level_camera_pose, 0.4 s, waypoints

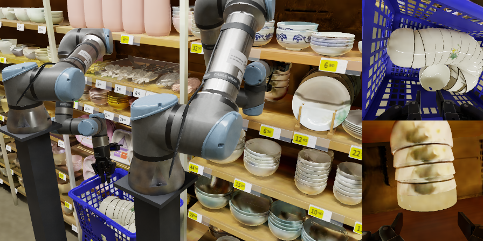R 390 293 1383, 45 4 89, -88 -11 46, 88. L -360 861 1348, 12 94 -32, 88 -25 -41, 29. Camera 485, 0 38 93, 100 0 0
R597573596545504589412489546088 L410715587512594468588475459029

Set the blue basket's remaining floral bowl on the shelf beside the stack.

R597573596545504589412489545088 L408745570503597476587485452028
